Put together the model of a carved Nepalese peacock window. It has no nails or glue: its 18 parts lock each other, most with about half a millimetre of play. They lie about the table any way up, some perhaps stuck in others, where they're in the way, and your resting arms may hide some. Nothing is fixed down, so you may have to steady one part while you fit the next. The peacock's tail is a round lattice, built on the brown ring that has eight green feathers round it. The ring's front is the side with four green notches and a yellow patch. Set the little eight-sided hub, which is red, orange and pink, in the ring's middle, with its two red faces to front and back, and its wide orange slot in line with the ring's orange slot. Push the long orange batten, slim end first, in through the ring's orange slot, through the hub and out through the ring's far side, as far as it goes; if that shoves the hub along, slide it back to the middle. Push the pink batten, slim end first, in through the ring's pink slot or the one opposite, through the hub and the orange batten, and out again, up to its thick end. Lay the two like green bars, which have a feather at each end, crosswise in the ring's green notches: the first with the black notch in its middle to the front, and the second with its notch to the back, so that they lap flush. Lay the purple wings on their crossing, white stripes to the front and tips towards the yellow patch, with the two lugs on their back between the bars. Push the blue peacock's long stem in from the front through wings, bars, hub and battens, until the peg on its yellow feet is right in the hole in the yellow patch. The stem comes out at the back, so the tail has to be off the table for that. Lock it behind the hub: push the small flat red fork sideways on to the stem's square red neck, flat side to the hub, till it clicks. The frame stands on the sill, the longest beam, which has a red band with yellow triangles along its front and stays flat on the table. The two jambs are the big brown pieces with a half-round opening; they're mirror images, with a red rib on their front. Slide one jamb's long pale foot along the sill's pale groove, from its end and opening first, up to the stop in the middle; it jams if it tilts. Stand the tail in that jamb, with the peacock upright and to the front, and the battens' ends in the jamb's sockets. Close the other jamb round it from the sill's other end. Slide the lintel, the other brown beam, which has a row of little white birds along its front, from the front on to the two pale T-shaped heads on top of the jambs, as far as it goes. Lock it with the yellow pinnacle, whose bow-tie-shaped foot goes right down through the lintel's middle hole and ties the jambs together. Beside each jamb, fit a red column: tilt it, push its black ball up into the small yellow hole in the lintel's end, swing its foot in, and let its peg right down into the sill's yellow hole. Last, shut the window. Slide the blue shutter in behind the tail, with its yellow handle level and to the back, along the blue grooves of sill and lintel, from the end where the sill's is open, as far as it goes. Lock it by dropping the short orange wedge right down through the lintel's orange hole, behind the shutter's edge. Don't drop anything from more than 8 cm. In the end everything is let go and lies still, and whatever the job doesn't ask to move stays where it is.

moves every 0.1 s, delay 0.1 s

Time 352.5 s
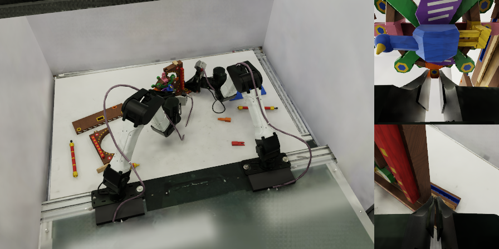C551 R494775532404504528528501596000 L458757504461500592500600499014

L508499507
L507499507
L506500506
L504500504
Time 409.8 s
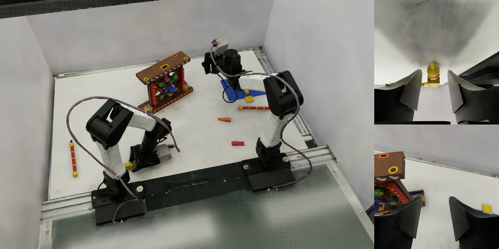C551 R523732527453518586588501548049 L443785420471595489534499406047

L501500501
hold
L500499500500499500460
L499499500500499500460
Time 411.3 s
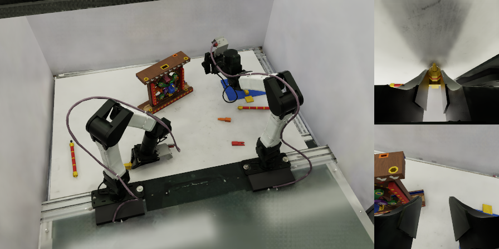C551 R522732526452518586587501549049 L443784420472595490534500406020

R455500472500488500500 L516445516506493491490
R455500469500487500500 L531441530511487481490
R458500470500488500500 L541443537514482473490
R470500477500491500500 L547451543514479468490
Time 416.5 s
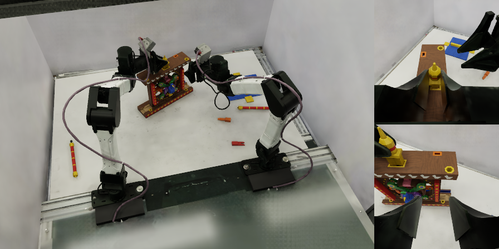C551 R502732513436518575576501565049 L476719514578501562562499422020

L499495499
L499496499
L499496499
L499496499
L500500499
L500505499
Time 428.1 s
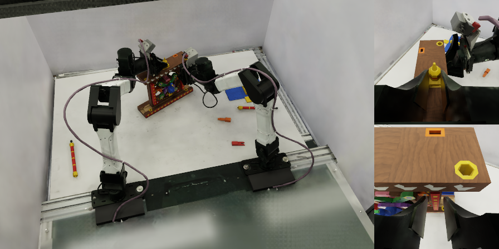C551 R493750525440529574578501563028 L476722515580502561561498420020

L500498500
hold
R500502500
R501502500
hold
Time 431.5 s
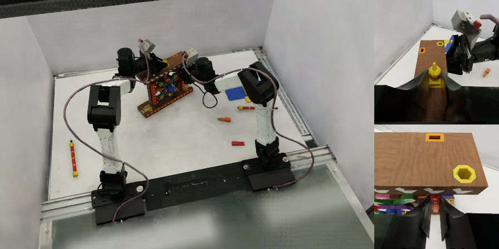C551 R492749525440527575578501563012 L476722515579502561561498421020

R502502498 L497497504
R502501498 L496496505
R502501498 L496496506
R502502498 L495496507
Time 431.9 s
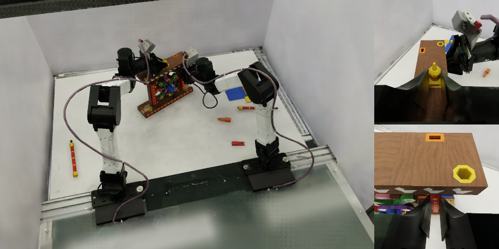C551 R492749525439526575578501563012 L476722515579502561561498421020

R502502498 L494496508
R502501498 L494496508
R502501498 L495497508
R502502498 L495499507
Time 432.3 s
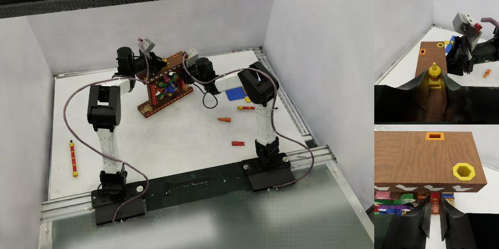C551 R492749525439526575578501562012 L476721516579502561561499421020

R502501498 L495501507
R502501498 L496502506
R501502498 L497505504
R502502498 L498505504
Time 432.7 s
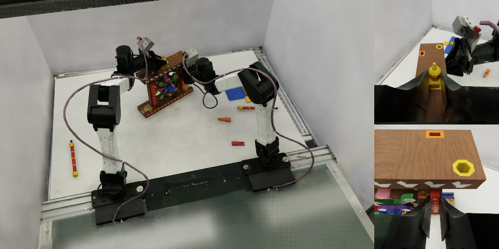C551 R492749525439526575578501562012 L475720516581501559559499419020

R501501498 L497505504
R501501498 L498505504
R501501498 L498505504
R501502498 L498505504
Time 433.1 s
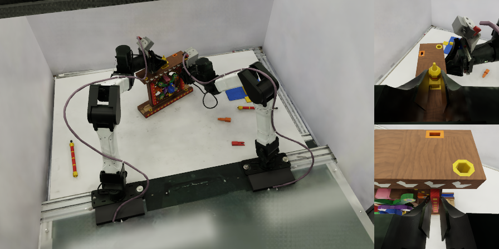C551 R492749525439526575578501562012 L475720516581501559559498419020

R501502498 L498505504
R501502498 L498505504
R501502498 L498504504
R501502498 L498505504
R501501498 L498507503500496501490
R501501498 L498510502499495500490
R501502498 L498512502499495500490
R501502498 L499515502499495501490
R501501498 L499517501499495501490
R501502498 L499520501499495501490
R501502498 L499519501499495501490
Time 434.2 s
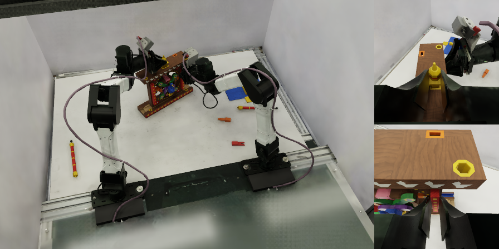C551 R493749525440526575578501562012 L475720516581501559559499419020

R501501499 L499519502498495501490
R501501499 L499519502498495501490
R501501498 L499519502497495501490
R501501499 L499519502497495501490
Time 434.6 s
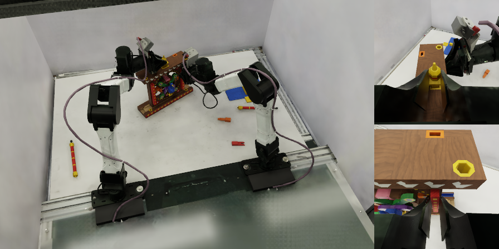C551 R493749525440526575578501562012 L475720516581500559559499419019

R501501499 L499519502497495501490
R501501498 L499519502497495501490
R501501498 L499519502497495501490
R501502498 L499519503496495501490
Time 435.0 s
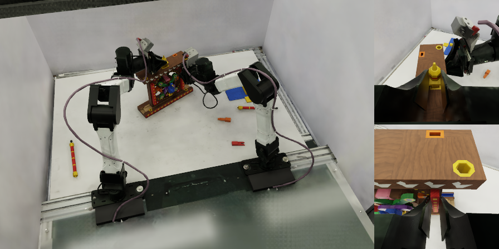C551 R493749525440526575578501562012 L475720516581499559559500419020

R501501499 L499519503496495501490
R501501499 L499519503495495501490
R501501499 L499519503495495501490
R501501498 L499519503495495501490
R500501499 L499519502495495501490
L500518502495495501490
R500502500 L501518501495496501490
R499501500 L501518500495496501490
R499501501 L502517499495496501490
R499501501 L503517498495496501490
R499501501 L503517498495496501490
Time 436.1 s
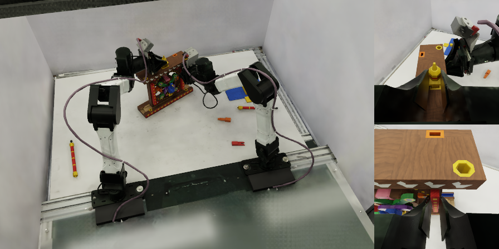C551 R493749525440526575578501562012 L475720516581498559559501419020

R499501501 L501517499495495501490
R499501501 L500517499495495501490
R499501501 L500517499494495501490
R499501501 L500517499494495501490
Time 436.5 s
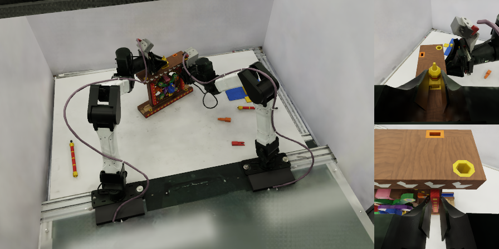C551 R493749525440526575578501562012 L475720516581498559559502419020

R498500502 L500517500494495501490
R498500502 L500517500494495501490
R498500501 L500517499494495501490
L501517499494496501490
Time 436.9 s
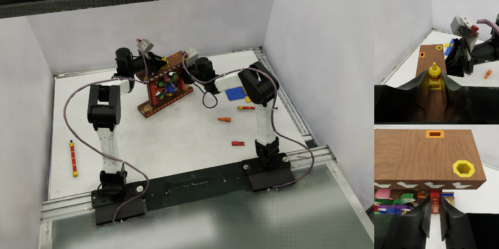C551 R493749525440527575578501562012 L475720516581498559559502419020

L501516499494496501490
L501511498496498501490
L502505497
L501503497
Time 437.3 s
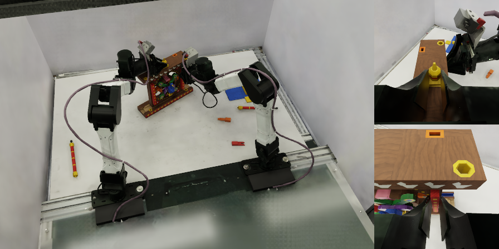C551 R492749525440527575578501562012 L475724516579500562562500421019

L500503498
L500503498
L501503498
L501503498
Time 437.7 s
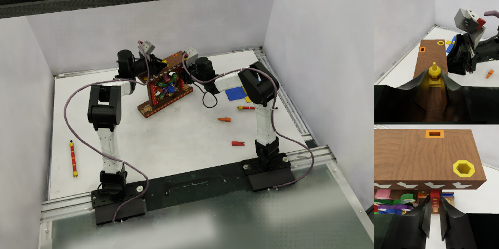C551 R492749525440527575578501562012 L475724516578500562562500422019

L501503498
L500503498
L501503498
L501503498
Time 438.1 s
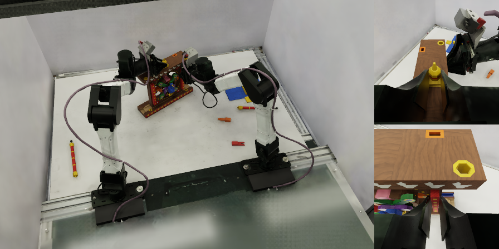C551 R492749525440527575578501562012 L475724516578501563563500422019

L502501498
L501501498
L502501498
L502501498
L502502498
L501503499
L501504499
L501505499499500500490
L501505499
L501505499
L500505499
L500505499
L500505499
L500505499
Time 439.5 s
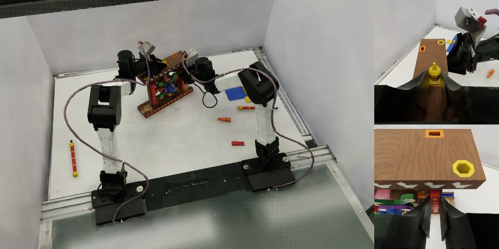C551 R492749525440527575578501562012 L475724516578501563563500422020

L501505499
L501505499
L501505499
L500504499
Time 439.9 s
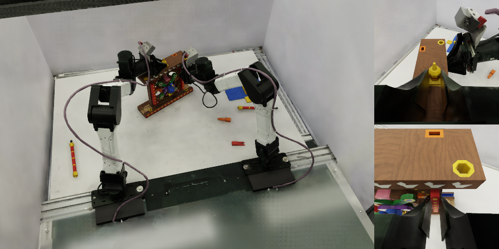C551 R492749525440527575578501562012 L475724516577500563563500423020

L500504499
L500503499
L501503499
L501503499
L501503499
L500503499
L500503499
L501503499
L501503499
L501503500
L500503500
R500501500500500500514 L500503500498500500518
R500501500500500500514 L500503500498500500518
R501499500500500500512 L500503500499500500517
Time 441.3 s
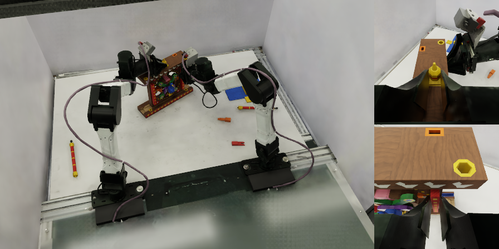C551 R492752525440529575578501563019 L475725516577501563563500423027

R501486503503500502500
R501478504505501504500 L500497501
R501478504505501504500 L500496501
R501478504505501504500 L500497501
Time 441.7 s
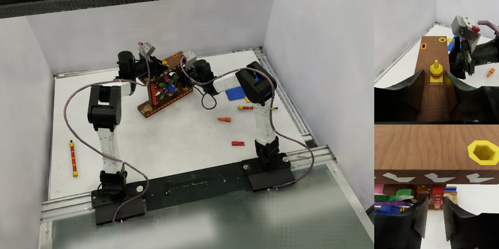C551 R492755524440533573578501563025 L475726516577502564564499423036

R500479504504500504500 L501497501
R500481503504500504500 L501497501
R500486502503500503500 L501497500
R500493502 L501498501
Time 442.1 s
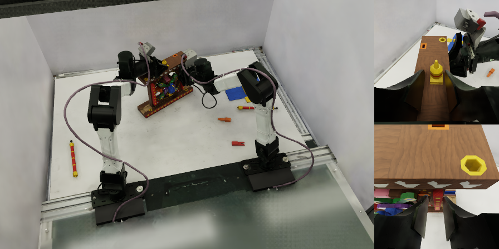C551 R492750525439528574578501563025 L475726516577502564564499423036

R501500502 L500498501
R501503501 L500498501
R501503501 L500498500
R501503501 L501498500
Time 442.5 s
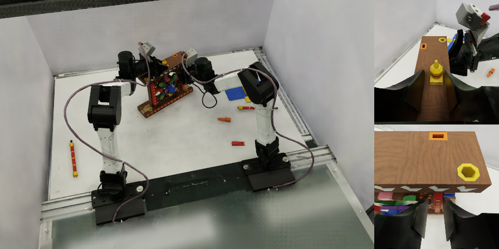C551 R492749525439527575578501563025 L475726516577502563563499423036

R501503501 L501498500
R501503501 L500498500
R501503501 L500498500
R501503501
R501503501 L501498500
R501503501 L500498500
R500503500
R500503500
R500502500 L501498500
R505494495 L501488500
R510486490 L500478500
R517490482498500498524 L496463501500499500500
R523496475496500496524 L492450502500497500500
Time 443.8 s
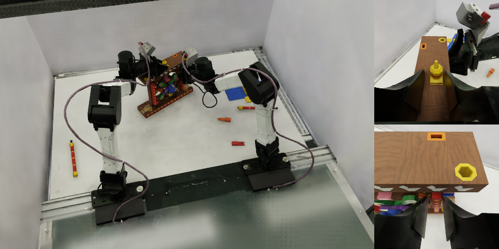C551 R493748525440527575578501563028 L475726516577503563563498423036

R523525472491499492518 L474444505497490501500
R520555473486498488500 L455439507496484502500
R517575474484497486500 L431445508494476505500
R517582474483497485500 L414453508492470508500
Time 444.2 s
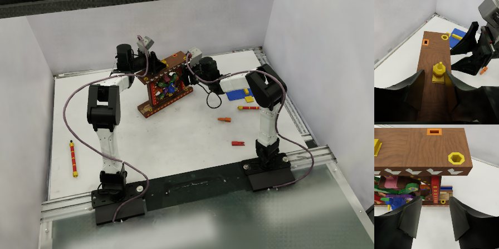C551 R498750519440532573578501563049 L469723517574516566568484428037

R515574476484497486500 L405468504491467511500
R514561478487497488500 L406480498489468513500
R511541483491498491500 L414492487487472514500
R509529486494498494500 L419495482486475514500
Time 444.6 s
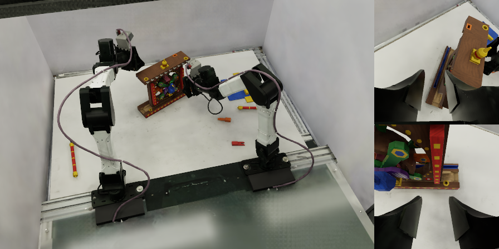C551 R500763515442544569577501564049 L445727518552536578586477454037

R508524489495499494500 L421496476487477515500
R508524489495499495500 L422497473487479516500
R508523490495499495500 L426501467486480516500
R508523489495499494500 L428503464484482516500
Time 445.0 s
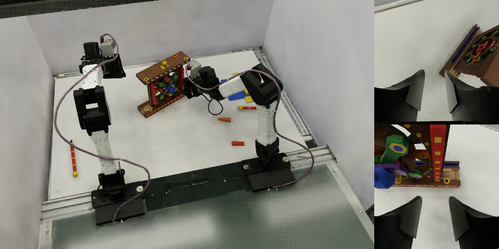C551 R500765514442545568577502564049 L423738509531560574595475481037

R507521491496499495500 L431506460483484515500
R505515494497499496500 L433507457482485515500
R502507497 L436512452480487514500
L440514448478488513500
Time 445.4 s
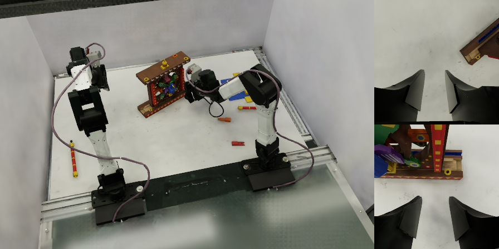C551 R502770512444550566576501564049 L405747494514580559598480504037

L444514444477490512500
R499498500 L446512441477491511500
R499497500 L450511438476493510500
R499497501 L454512434474495508500
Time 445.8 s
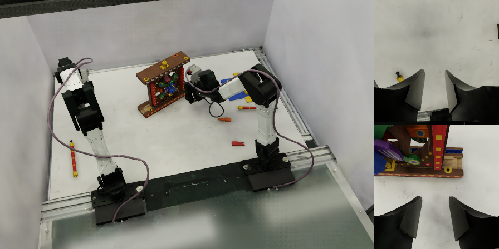C551 R502771512444551565576501565049 L392758475505594533597487521037

R499497501 L459514430472496506500
R499498500 L464515427471498504500
R499497501 L469517425471499502500
R499497501 L474520424471500499500
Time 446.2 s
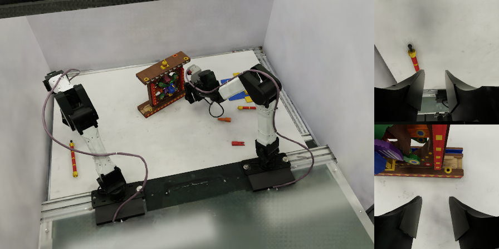C551 R502771512444551565576501565049 L382766454505600504595494531037

R499497501 L481523436476502498500
R499498501 L484525449481503499500
R499498501 L487521470490505502500
R499498501 L487516486497505504500
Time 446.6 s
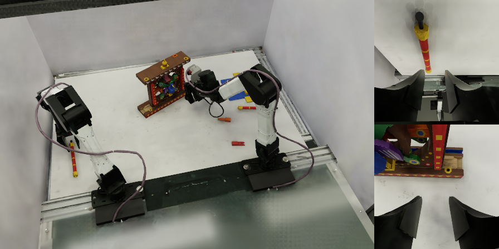C551 R502771512444551565576501565049 L380776434514596477593495535037

R499498501 L484507499502505507500
R499498501 L482501505505504508500
R499498501 L482497506505504508500
R499498501 L483496505504503507500
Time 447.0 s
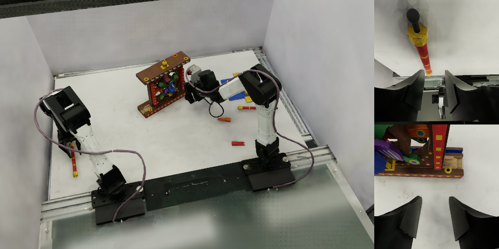C551 R502771512444551565576501565049 L381780431515595473594495534037

R499498501 L484495504504503506500
R499498501 L484495504504503506500
R499498501 L485494504504503506500
R499498501 L488494504503502505500
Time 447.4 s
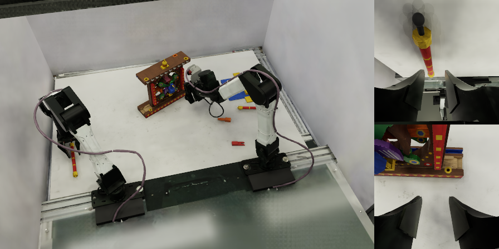C551 R502771512444551565576501565049 L379781431513596473594497533037

R499498501 L492493505503501504500
R499498501 L495493505503501503500
R499498500 L496493505503500503500
R499498501 L497493504502500502500
